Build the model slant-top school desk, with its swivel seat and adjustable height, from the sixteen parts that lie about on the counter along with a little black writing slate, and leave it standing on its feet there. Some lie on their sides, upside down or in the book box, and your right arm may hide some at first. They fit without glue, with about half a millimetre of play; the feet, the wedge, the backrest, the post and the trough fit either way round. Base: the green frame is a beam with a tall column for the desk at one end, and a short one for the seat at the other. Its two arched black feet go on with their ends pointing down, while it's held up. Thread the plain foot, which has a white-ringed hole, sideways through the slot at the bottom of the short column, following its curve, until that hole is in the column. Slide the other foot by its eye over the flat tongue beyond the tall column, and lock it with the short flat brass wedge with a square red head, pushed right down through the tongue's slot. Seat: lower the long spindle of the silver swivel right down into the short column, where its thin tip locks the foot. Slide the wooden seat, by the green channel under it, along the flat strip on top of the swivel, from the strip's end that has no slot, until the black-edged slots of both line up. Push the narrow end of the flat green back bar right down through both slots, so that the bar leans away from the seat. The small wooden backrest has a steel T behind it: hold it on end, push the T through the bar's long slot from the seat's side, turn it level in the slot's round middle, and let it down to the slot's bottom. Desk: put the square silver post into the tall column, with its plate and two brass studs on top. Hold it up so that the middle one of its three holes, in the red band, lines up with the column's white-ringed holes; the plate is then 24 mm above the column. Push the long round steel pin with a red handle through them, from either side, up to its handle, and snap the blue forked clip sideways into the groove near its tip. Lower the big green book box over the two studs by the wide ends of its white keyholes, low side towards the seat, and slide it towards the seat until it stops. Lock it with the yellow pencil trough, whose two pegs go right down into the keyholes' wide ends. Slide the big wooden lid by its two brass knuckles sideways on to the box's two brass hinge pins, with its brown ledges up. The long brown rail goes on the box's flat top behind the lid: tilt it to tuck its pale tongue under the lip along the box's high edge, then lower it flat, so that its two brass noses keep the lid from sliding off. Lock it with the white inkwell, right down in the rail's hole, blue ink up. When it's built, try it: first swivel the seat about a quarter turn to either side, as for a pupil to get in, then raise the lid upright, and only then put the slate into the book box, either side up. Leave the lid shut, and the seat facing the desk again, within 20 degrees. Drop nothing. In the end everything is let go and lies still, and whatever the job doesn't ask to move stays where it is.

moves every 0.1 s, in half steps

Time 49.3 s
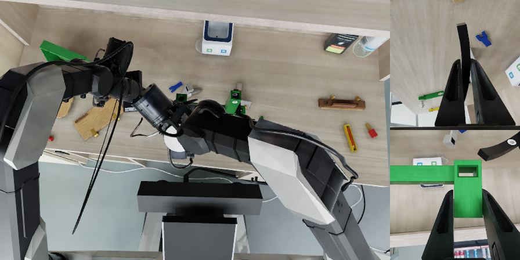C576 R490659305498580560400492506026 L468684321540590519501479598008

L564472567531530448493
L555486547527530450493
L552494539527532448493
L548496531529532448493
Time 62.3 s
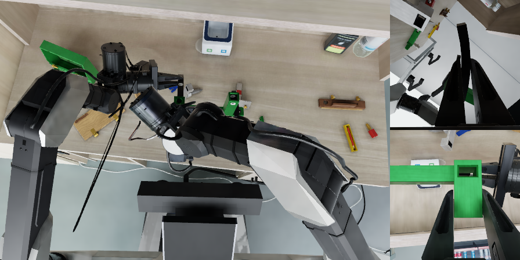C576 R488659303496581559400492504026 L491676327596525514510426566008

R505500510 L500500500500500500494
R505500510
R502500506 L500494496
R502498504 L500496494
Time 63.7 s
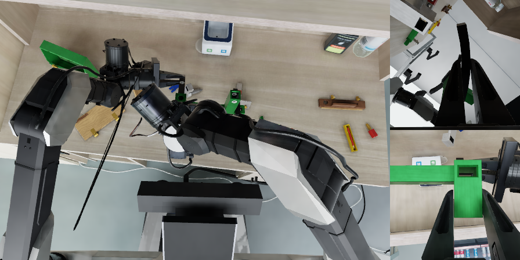C576 R489659305497580560401492506026 L492677328596525509511431571008

R498504496 L494496508
R498506494 L494494508
R498504494 L494494508
R498504494 L492496508
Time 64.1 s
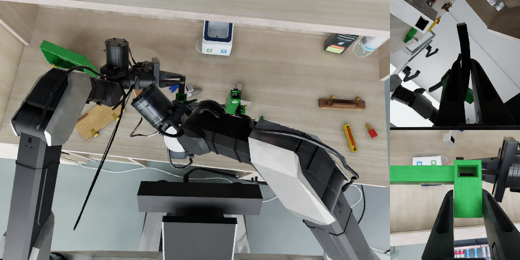C576 R490659305498580560401492506026 L492677328597525508511432572008

R496502496 L492496508
R496502496 L494496508
R498502498 L496498506
L498498504
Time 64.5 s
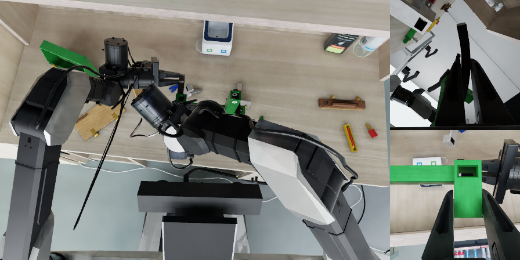C576 R489659304498580560400492506026 L492677328597524509511432572008

hold
hold
L504496500
L510492497502500500493
L510492497
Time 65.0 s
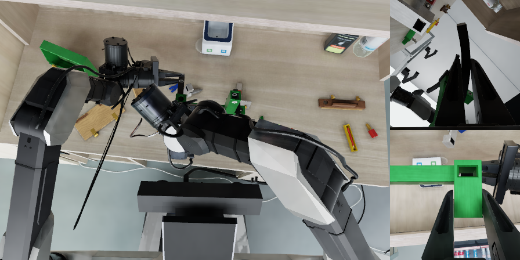C576 R489659304497580560400492506026 L492677329596525510510431572008

L510492497
L508494496
L506496496
L506498496
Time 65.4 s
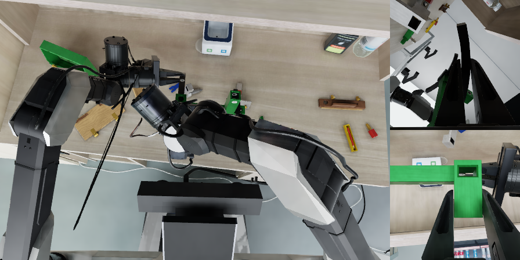C576 R489659304497580560400492506026 L492676329596524510510431572008

L506498498
L506498498
L504500498
hold
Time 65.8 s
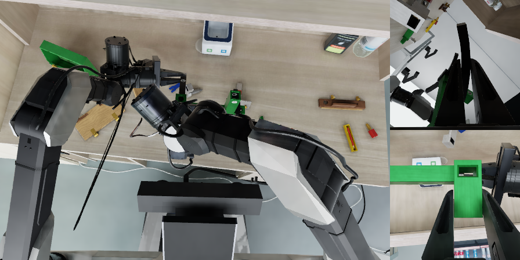C576 R489659304497580560400492506026 L493676329597524509510431572008

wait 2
L498500498
L498502496
L496500498
L496500498
L496500500
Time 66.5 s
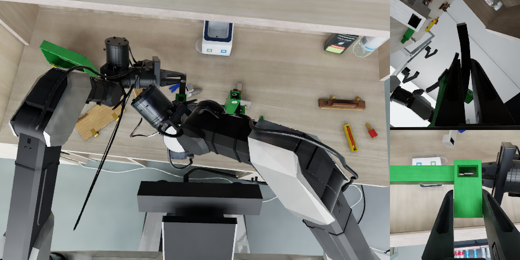C576 R489659304497580560400492506026 L493676328597524509510431571008

L496500500
L496498502
hold
L494500500
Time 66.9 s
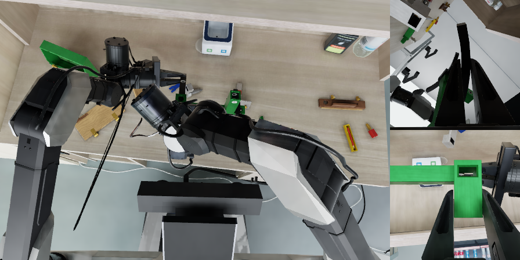C576 R489659304497580560400492506026 L493676328597524509510431571008

L492502500
L492502500
L496502500
hold
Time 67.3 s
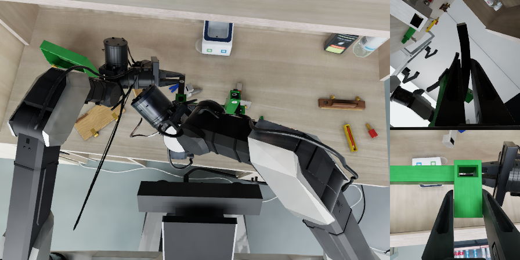C576 R489659304497580560400492506026 L492676328597524510510431571008

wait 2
L500500498
L504500496
L504500496
L504500496
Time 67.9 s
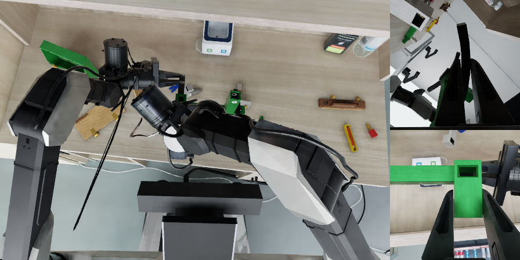C576 R489659304497580560400492506026 L492676328597524510510431571008

L504498496
L504498494
L504498492
L503498488
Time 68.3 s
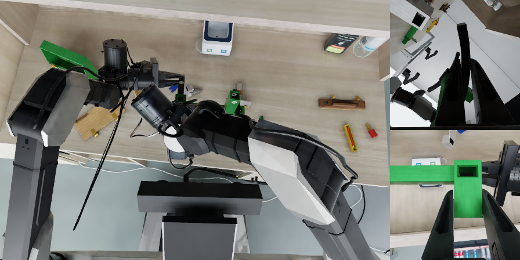C576 R489659304497580560400492506026 L492676328596524511510430571008

L505498486
L505498484
L505498482
L503498484
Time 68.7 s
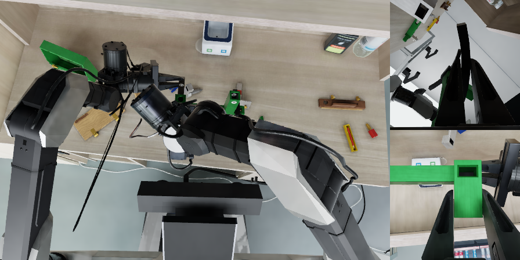C576 R489659304497580560400492506026 L492675326596524510510430571008

L503500490
L504502492
L506502494
L506502494
L506500494
L506500494
L504500494
L504500494
L500500500500500500493
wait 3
L500502498
L502506496
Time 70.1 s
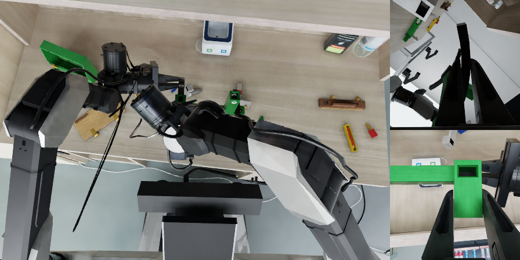C576 R489659304497580560400492506026 L492675325596524511510430571008

L502502494504500500494
L502494492506500502493
L501492488508502502494
L501490486510502501493
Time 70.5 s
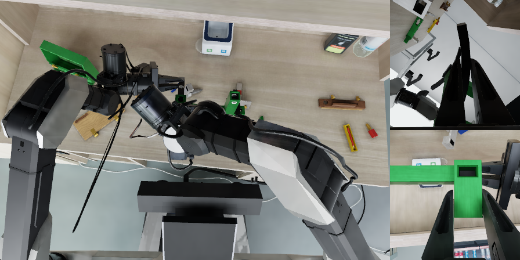C576 R489660304497580560400492506026 L492674324596524512510426567008

L501490484510502501493
L501490484510502501493
L503492482510502499493
L503492482510502499493
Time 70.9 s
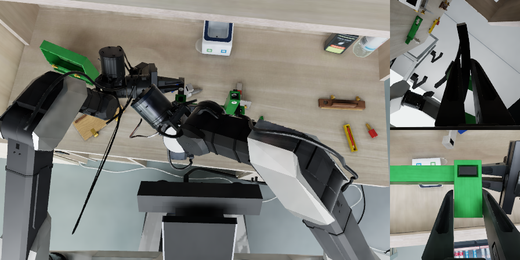C576 R489659304497580560400492506026 L492672322596523514510421561008

L503494484508502502493
L503494484506502502493
L501494484508502500493
L503494482508502498493
